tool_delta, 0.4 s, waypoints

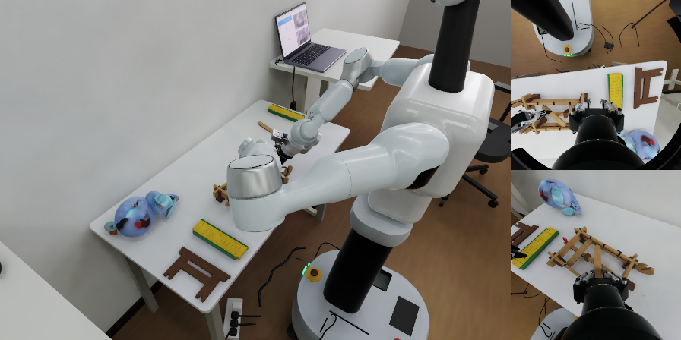R 24 895 931, -50 87 6, 10 -1 99, 23. L -42 845 719, -19 97 16, -66 -1 -75, 31. Camera 962, 0 67 74, 100 0 0

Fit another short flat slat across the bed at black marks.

R500488504493500514477 L500500500500500500501
